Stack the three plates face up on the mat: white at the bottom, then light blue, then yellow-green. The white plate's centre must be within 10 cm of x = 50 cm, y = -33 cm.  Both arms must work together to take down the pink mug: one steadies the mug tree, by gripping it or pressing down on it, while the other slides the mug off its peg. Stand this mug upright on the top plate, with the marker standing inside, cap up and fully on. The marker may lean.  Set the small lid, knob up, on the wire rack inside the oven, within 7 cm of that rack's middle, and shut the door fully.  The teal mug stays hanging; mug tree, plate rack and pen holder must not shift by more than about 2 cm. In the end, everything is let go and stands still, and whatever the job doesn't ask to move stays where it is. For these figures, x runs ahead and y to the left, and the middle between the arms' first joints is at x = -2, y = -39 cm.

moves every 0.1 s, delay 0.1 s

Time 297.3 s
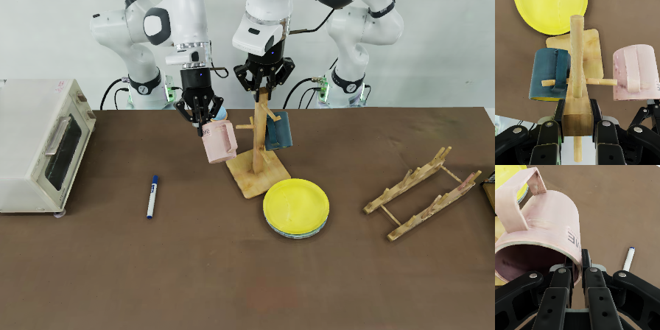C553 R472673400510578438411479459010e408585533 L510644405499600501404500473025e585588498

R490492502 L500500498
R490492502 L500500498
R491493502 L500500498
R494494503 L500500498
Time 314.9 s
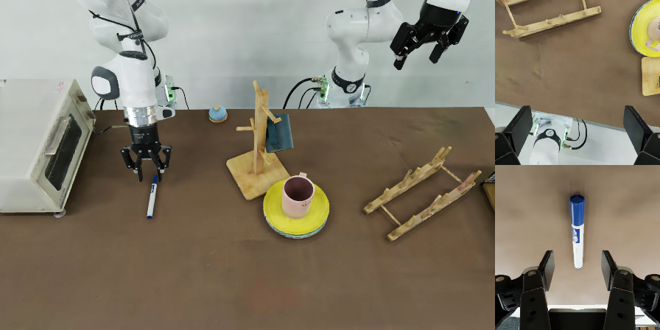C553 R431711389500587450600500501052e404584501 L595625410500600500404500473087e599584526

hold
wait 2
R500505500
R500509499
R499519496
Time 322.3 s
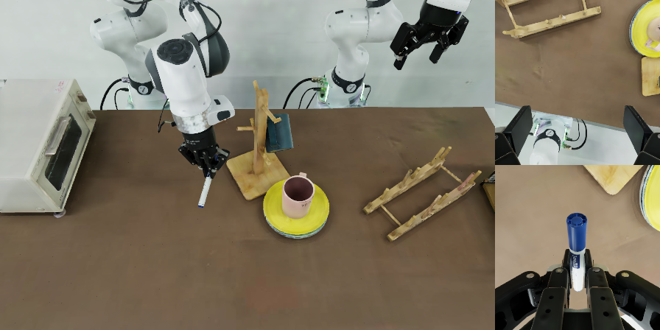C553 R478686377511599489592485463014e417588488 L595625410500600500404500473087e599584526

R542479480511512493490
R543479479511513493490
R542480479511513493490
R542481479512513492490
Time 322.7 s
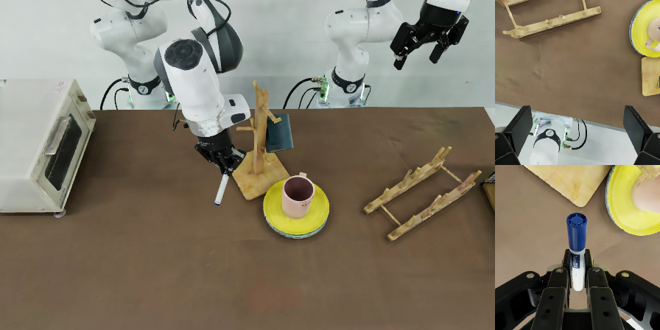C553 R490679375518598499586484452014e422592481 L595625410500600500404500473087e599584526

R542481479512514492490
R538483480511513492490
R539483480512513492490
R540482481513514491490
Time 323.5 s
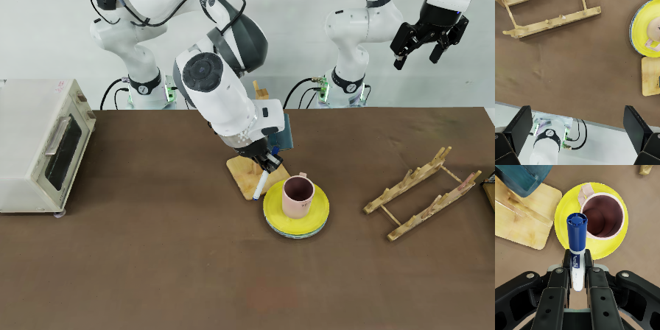C553 R515669371536592516570485430014e431604466 L595625410500600500404500473087e599584526

R528488485512514491490
R531489487513515489490
R533490490515517487490
R533491492516518487490
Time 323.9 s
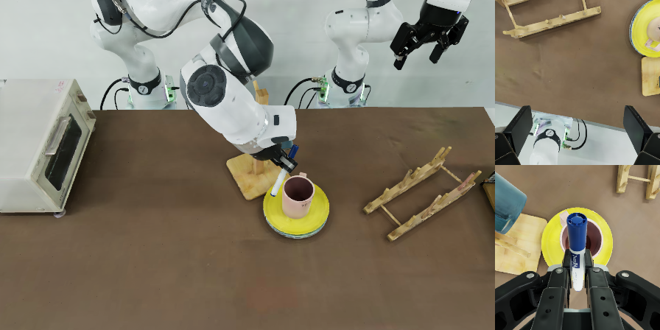C553 R526666371546586522560488421014e433610461 L595625410500600500404500473087e599584526

R530495494516518487490
R527497494515518487490
R522501495513517488490
R516504498512516490490
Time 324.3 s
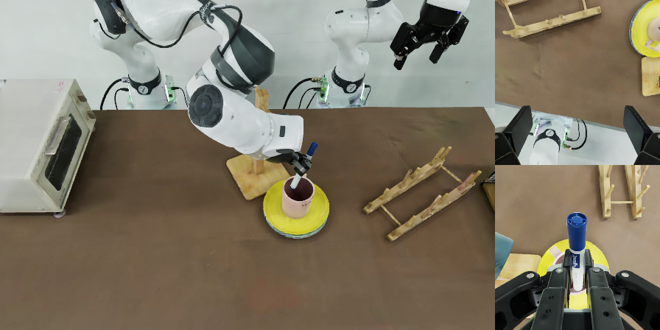C553 R537664372560575527547494412014e434613458 L595625410500600500404500473087e599584526

R509507499510513492490
R504508500508512494490
R498508498505509496490
R494508498503507498490
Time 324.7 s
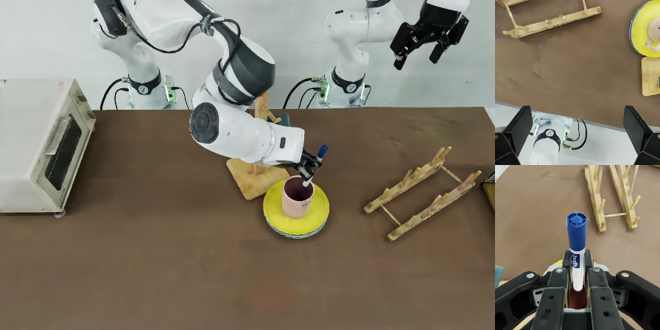C553 R544667373569567527538499408014e434614458 L595625410500600500404500473087e599584526

R491508497502506499490
R490508497501505499490
R488512496501504499490
R487516495500504499490
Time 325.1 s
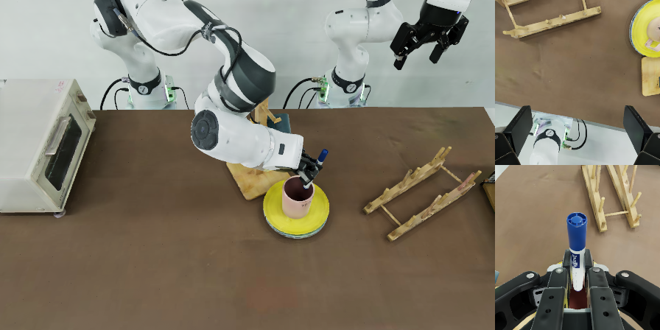C553 R544671374570566527536501407014e434614458 L595625410500600500404500473087e599584526

R485524494500503499490
R485530493499503499490
R487524494499503499490
R488523493499503499490
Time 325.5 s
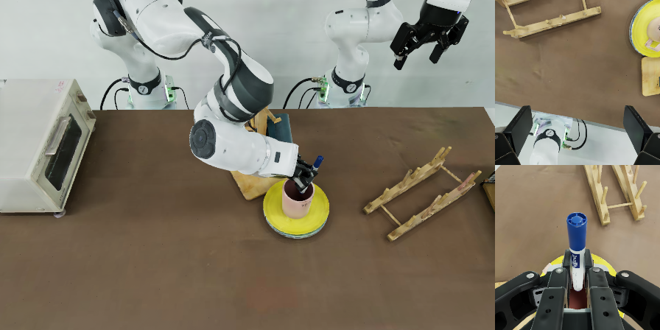C553 R542678374569567527535501406014e434614458 L595625410500600500404500473087e599584526

R489521493499503499490
R489521492499503498490
R490520491500503498490
R491514491500503498490
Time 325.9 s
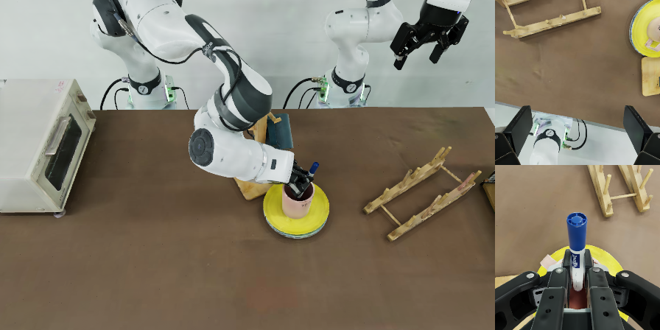C553 R541684374569567527535501406014e434614458 L595625410500600500404500473087e599584526

R491512491500503498490
R492509491499503498490
R492510492499503499490
R492510492499503499490
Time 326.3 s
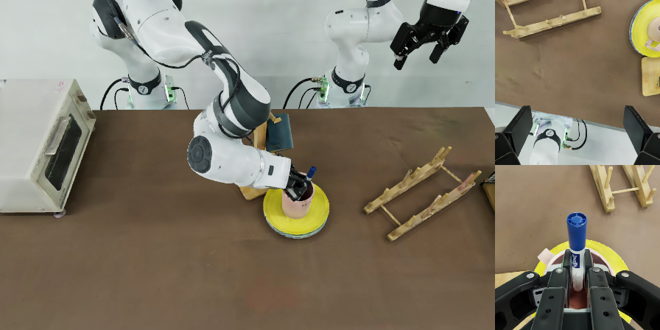C553 R540687374570566527535502406014e433615457 L595625410500600500404500473087e599584526

R492511492499503499490
R492511491499503498490
R493508491499503498490
R493505492499503498490
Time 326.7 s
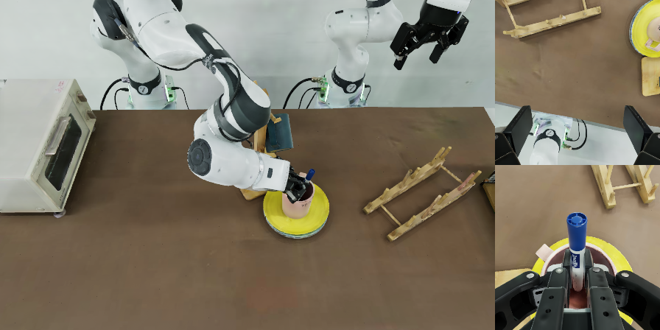C553 R540690374569567527535502406014e433615456 L595625410500600500404500473087e599584526

R493503492499503499490
R493501492499503499490
R493501492499503499490
R493501492499503499490
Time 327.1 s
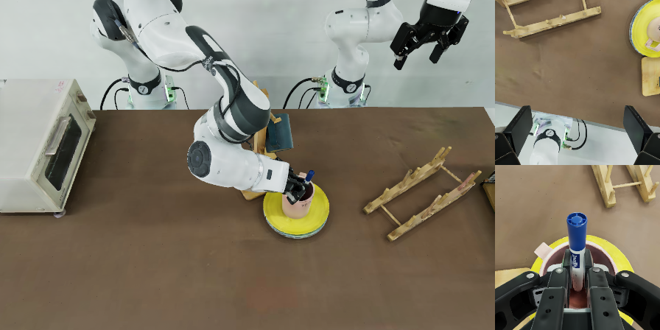C553 R540691373570567527535501406014e433616456 L595625410500600500404500473087e599584526

R494501494
R495500497
R497500500500500499520
R499499501500500500520
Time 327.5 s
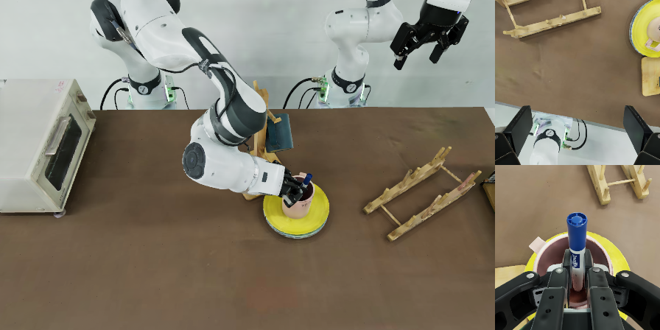C553 R538692371571566525532501405014e432616456 L595625410500600500404500473087e599584526

R500499502500500500520
R500498502500500500511
R500498501
hold
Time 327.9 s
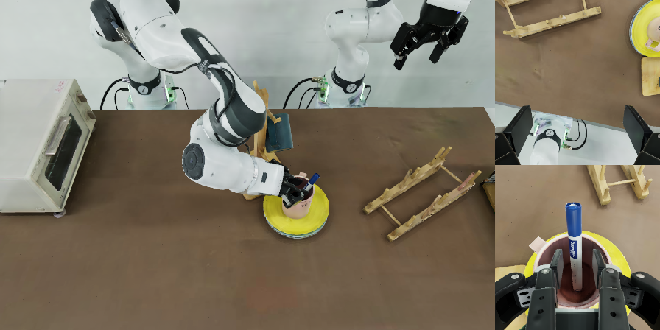C553 R538692371571566525533501405034e432615456 L595625410500600500404500473087e599584526

hold
hold
hold
hold
hold
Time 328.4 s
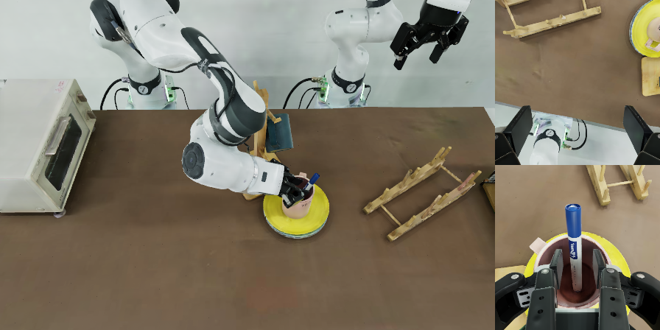C553 R538691371571566525533500405034e432615456 L595625410500600500404500473087e599584526

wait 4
R494496498
R489491497
R480478494
R473467493
R468456495501498501500
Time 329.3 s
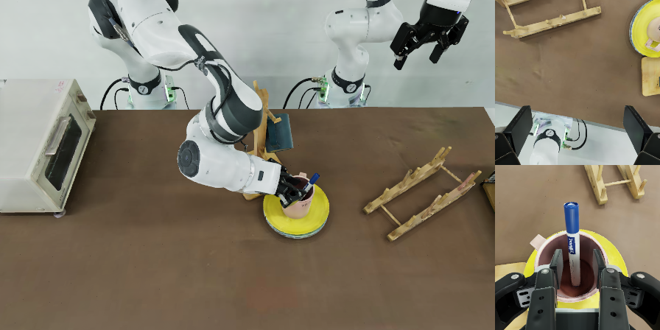C553 R535688370571566524532500405034e431614456 L595625410500600500404500473087e599584526

R466449497501497503500
R461460504502494507500
R457473508503492511500
R460487509503492512500
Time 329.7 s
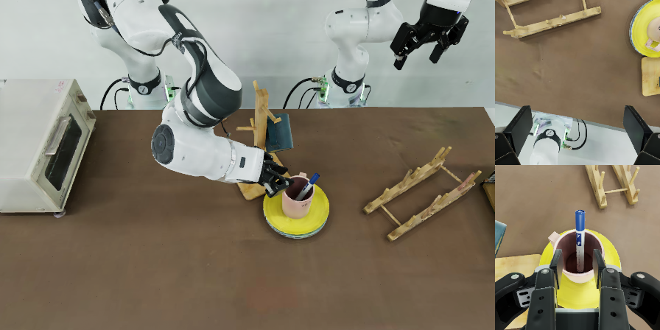C553 R525674370570566527535500406034e426609459 L595625410500600500404500473087e599584526

R459498508503491513500
R457505509503490514500
R454507510503489516500
R464506505502492513500
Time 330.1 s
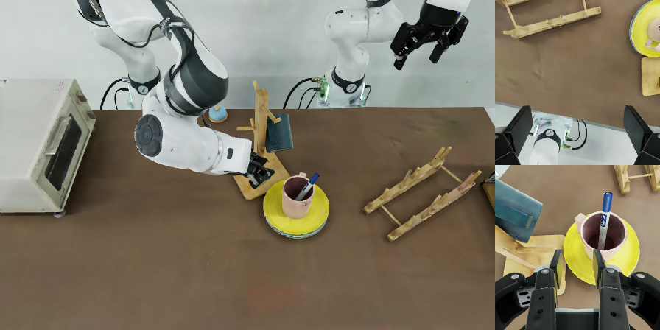C553 R513672374560572535544507410034e423606460 L595625410500600500404500473087e599584526

R463504505502492513500
R459504506501491514500
R452504509502489515500
R462502505501492512500
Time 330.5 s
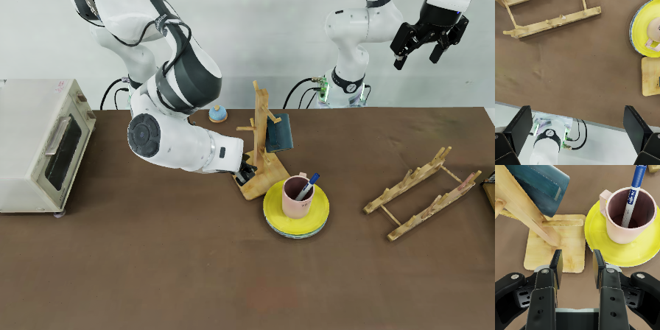C553 R502674378548577542550515415034e422606460 L595625410500600500404500473087e599584526

R461502505501491512500
R457504506501489513500
R451505508501487515500
R462503504500490512500
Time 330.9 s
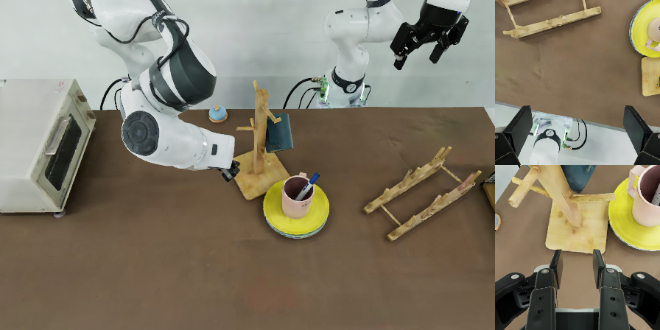C553 R490674382536581547556522420034e421606460 L595625410500600500404500473087e599584526

R461502504500491512500
R457502505501490513500
R450503508501488515500
R447502508502487516500
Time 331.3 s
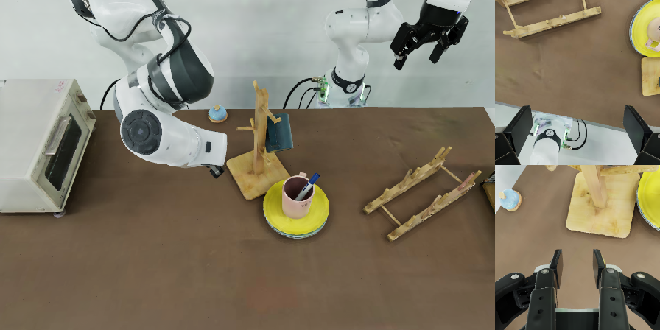C553 R481675385524583551560529425034e421606460 L595625410500600500404500473087e599584526

R446502508501487517500
R448502508501487516500
R448501508501487517500
R447501510502486517500
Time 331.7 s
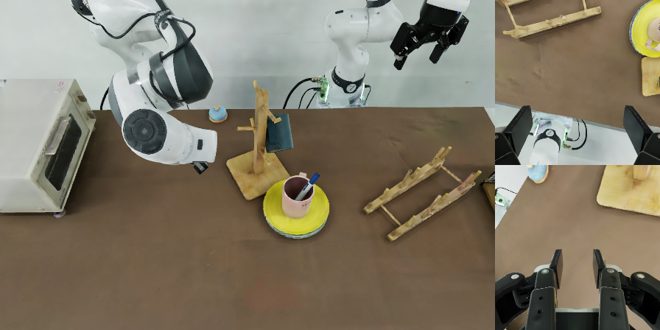C553 R465676389504583555564540435034e420605461 L595625410500600500404500473087e599584526

R449502511502487517500
R449502512502487517500
R448502513502486518500
R451501513501487517500
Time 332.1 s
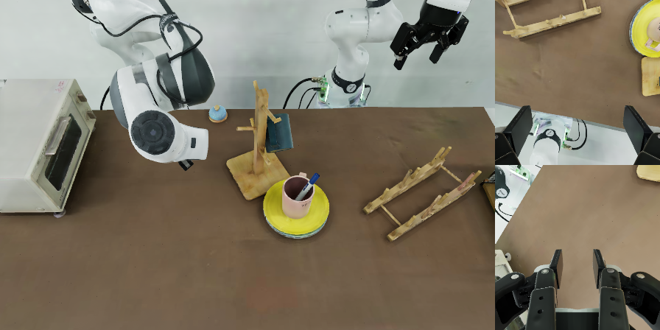C553 R451677393486581557566551444034e420604462 L595625410500600500404500473087e599584526

R450500514501486517500
R448499514501486518500
R452498513502487516500
R452498513502486517500
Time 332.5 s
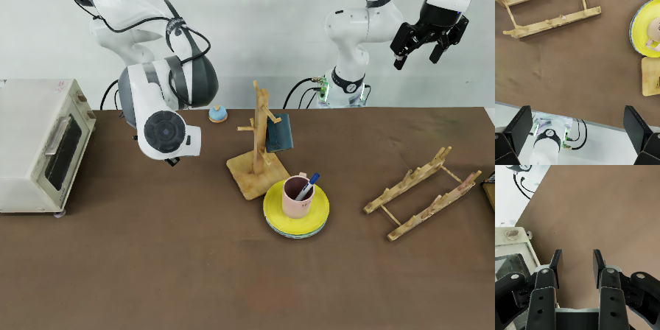C553 R438678397467576556564561454034e420601466 L595625410500600500404500473087e599584526

R450497513502485518500
R456497510501487517500
R455497510501486517505
R453496509501484518505
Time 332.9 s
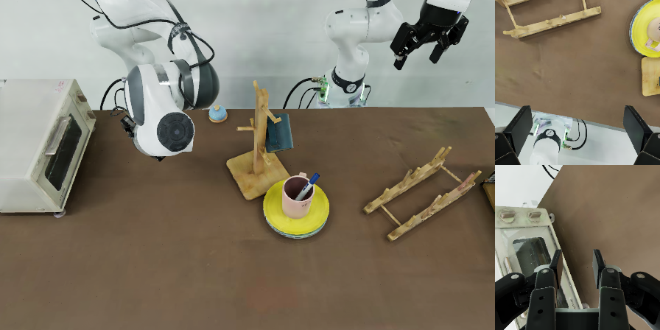C553 R425678401450568554559572464034e420598470 L595625410500600500404500473087e599584526

R460497506500486515500
R459497506500484516500
R456497505500483518500
R465496502500485515500
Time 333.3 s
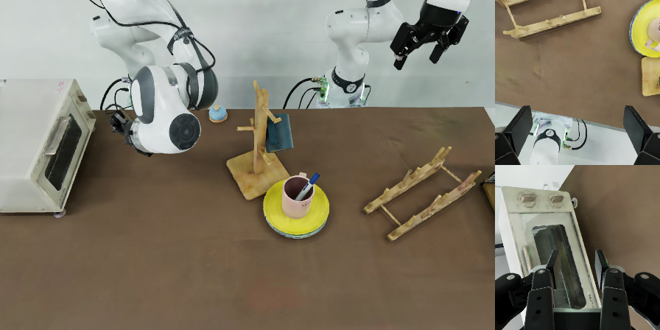C553 R413678405434557549552581474039e419595474 L595625410500600500404500473087e599584526

R464496503500484516500
R462495502500482517500
R458494502501480520500
R457494503501478521500
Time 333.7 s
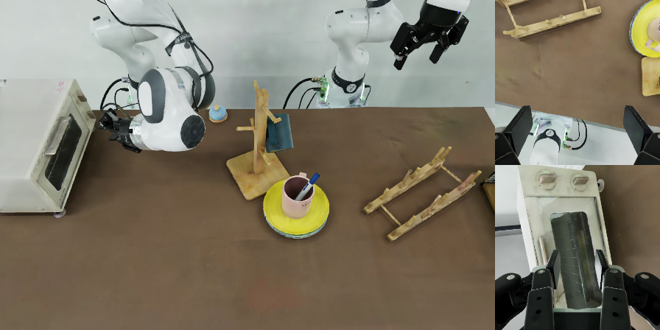C553 R402678409420544541541590483039e419593478 L595625410500600500404500473087e599584526

R460493502501478521500
R465493500501478520500
R476492497500483515500
R481492495499484513500
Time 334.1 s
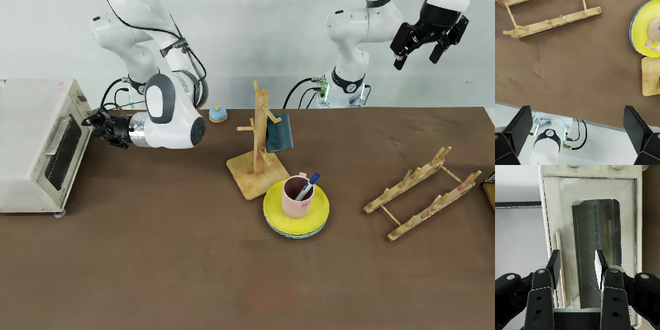C553 R390678412407526528525597494039e418591482 L595625410500600500404500473087e599584526

R485491492498484512500
R487491490497485512500
R491492490497487510500
R493492490497487510500
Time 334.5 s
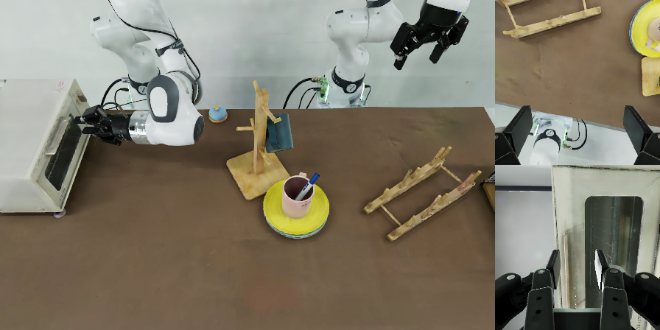C553 R384677414403516519516599499039e417590485 L595625410500600500404500473087e599584526

R495492488497487509500
R495491488497487510500
R496491488497487510500
R497491487496487509500
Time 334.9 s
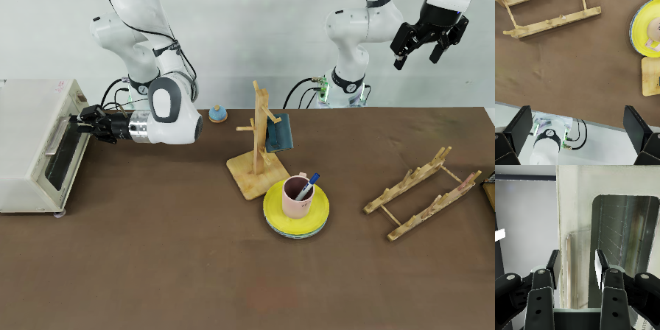C553 R380677415401506511506600503039e417589485 L595625410500600500404500473087e599584526

R500491487496489506500
R503491487496491504500
R505491486495493502500
R506491485495494502500
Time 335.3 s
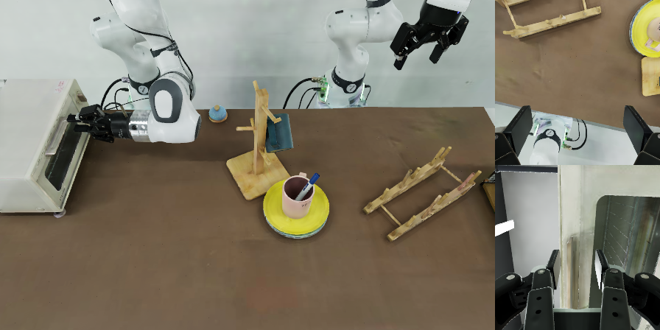C553 R378677415400500506501600504039e417589486 L595625410500600500404500473087e599584526

R506491484495494501500
R506492484495494501500
R506494487496495501500
R505496492497497501500
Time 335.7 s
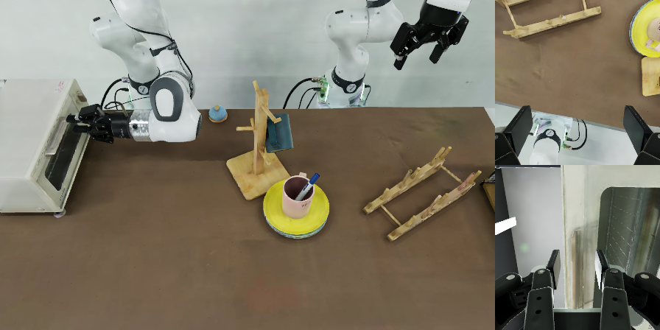C553 R379676413400500502500600502039e417589486 L595625410500600500404500473087e599584526

R503498495
R501500497
hold
hold
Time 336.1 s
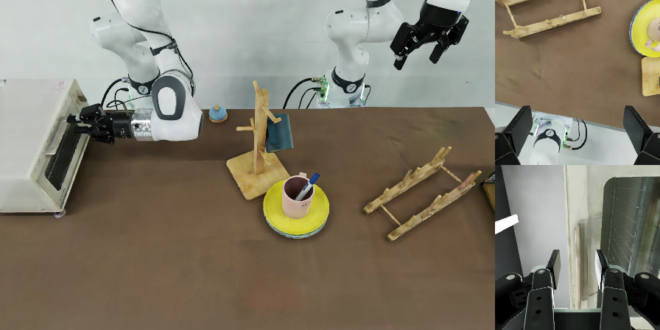C553 R380675411400499500499600500039e417589487 L595625410500600500404500473087e599584526

hold
R493501500
R486501500
R477502501
R469503502
R474503504
R482502505
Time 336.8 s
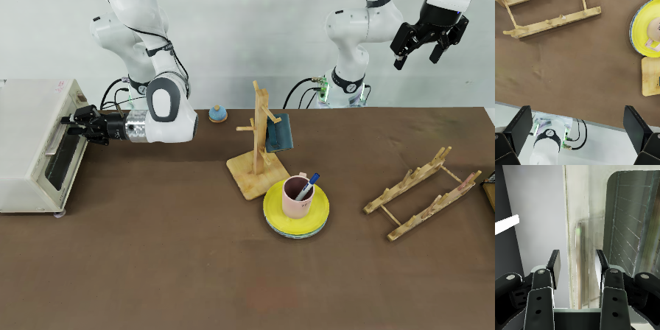C553 R375675410400498500498600499039e416589487 L595625410500600500404500473087e599584526

R491500505
R496500505
R496500505500499499461
R496500504500499499461
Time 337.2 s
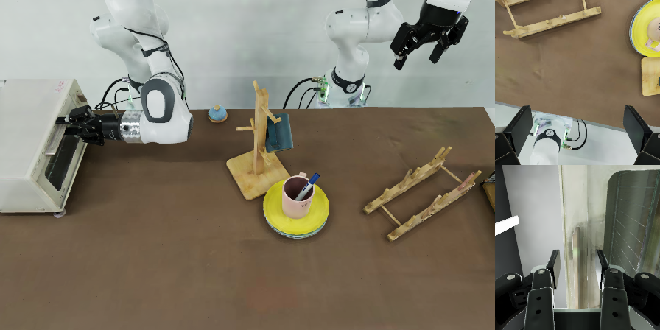C553 R373675411400498501498600500038e415588487 L595625410500600500404500473087e599584526

R497499503500499499463
R498499502500500499479
R498501501500500499493
R498500501501501500493
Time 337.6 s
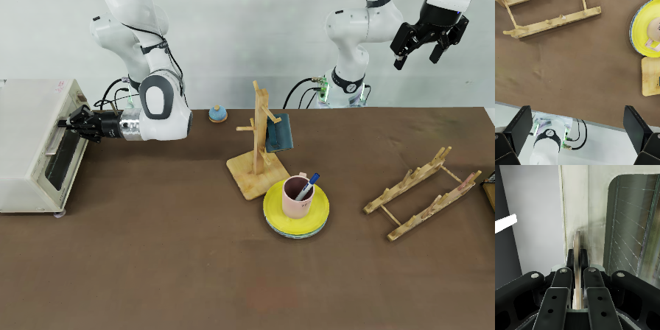C553 R373675412400500499500600499008e414588489 L595625410500600500404500473087e599584526

R498500501501501501493
R498500501
R498500501
R498500501
R498500501
R502501501501501503493
R506501501501501505493
R515503501501501509493
R523505501501501514493
R529507501500502516493
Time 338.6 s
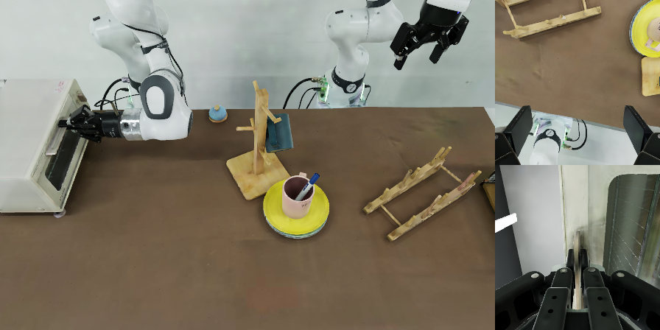C553 R373675412400498499498600500007e415588488 L595625410500600500404500473087e599584526

R531508501499502517493
R530509501498502515493
R524508501498502511493
R521509501498502508493
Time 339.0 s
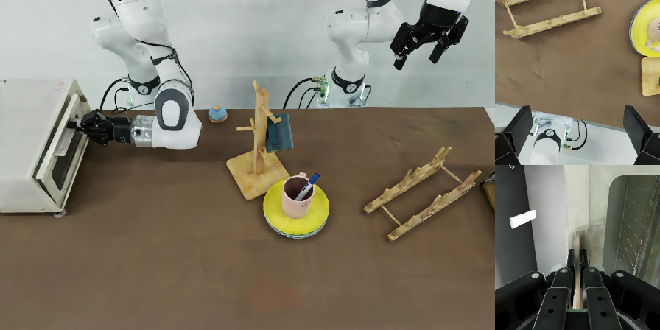C553 R379676412401485498485599501007e420592480 L595625410500600500404500473087e599584526

R519509501498502506493
R519509501498502505493
R521510501498502505493
R522511501498502506493
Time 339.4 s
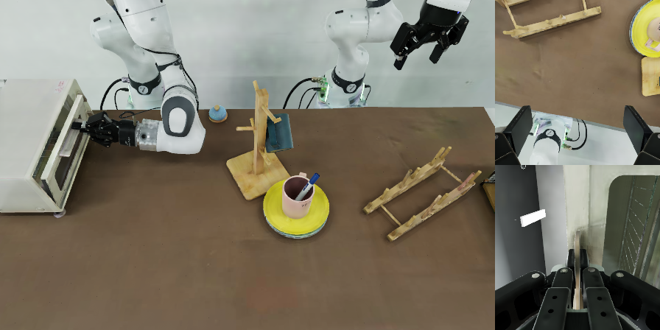C553 R381677412402479498479598501007e423595476 L595625410500600500404500473087e599584526

R522511501498502506493
R520510501498502504494
R518510501498502502494
R516509501498502501494
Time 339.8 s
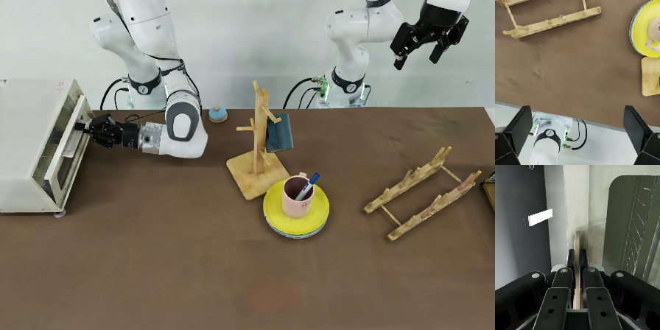C553 R383677412404474498474596501007e425597473 L595625410500600500404500473087e599584526

R515509501498502500494
R515509501498502500494
R514508501
R512507501
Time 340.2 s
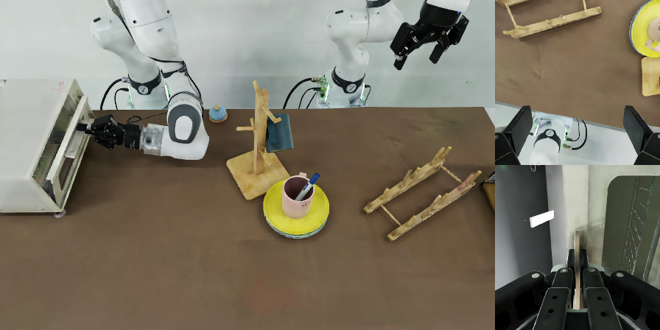C553 R384678412404473499473596501007e426598472 L595625410500600500404500473087e599584526

R508505500
R504502500
R502502500
hold
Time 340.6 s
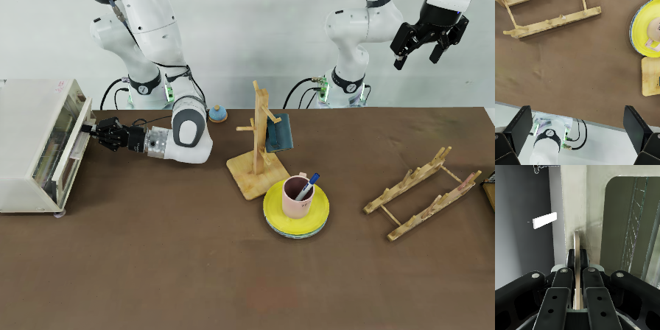C553 R386679412404471500471596501007e428600470 L595625410500600500404500473087e599584526

hold
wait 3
R501501500499500497540
R501501500499500497540
R501501500499500497540
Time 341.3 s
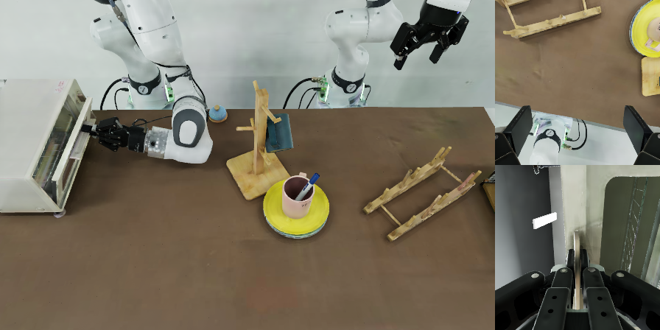C553 R387680412404472501472596500013e428600470 L595625410500600500404500473087e599584526

R498497498500499500540
R493496498501499501528
R492496499501500501515
R492496499
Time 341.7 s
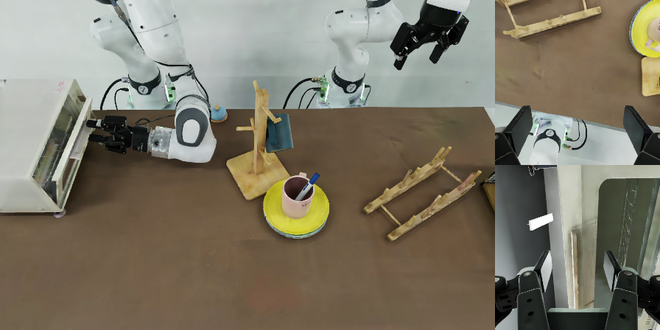C553 R389680412403474501474597499059e428600470 L595625410500600500404500473087e599584526

R493496499
R495496499
R497497498
R498497498
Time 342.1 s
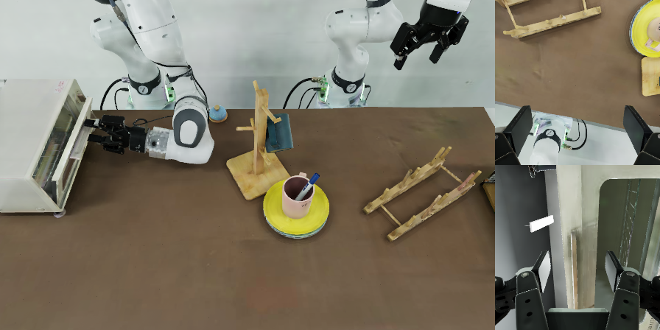C553 R387680412404474502474596499060e428600470 L595625410500600500404500473087e599584526

R499497499
R499498500
hold
R501498502500499496500
